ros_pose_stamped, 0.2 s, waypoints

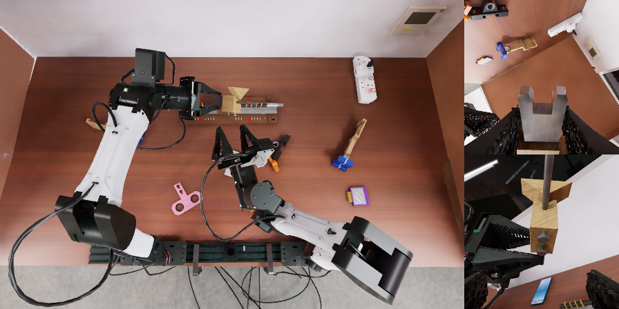R 300 5 302, 94 26 20, 33 -77 -54, 71. L 385 48 303, 22 -85 -48, 87 -5 49, 30. Camera 38 5 903, 31 0 -95, 0 -100 0
right_pose: {position: {x: 0.3001, y: 0.0054, z: 0.3015}, orientation: {x: -0.623, y: 0.099, z: -0.705, w: 0.323}}
right_gripper: {position: 0.0708}
left_pose: {position: {x: 0.3850, y: 0.0477, z: 0.3027}, orientation: {x: 0.702, y: 0.498, z: -0.181, w: 0.476}}
left_gripper: {position: 0.0299}

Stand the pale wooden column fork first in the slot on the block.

right_pose: {position: {x: 0.3114, y: 0.0040, z: 0.3121}, orientation: {x: -0.611, y: 0.132, z: -0.708, w: 0.329}}
left_pose: {position: {x: 0.3847, y: 0.0474, z: 0.3030}, orientation: {x: 0.703, y: 0.497, z: -0.181, w: 0.476}}
left_gripper: {position: 0.0000}
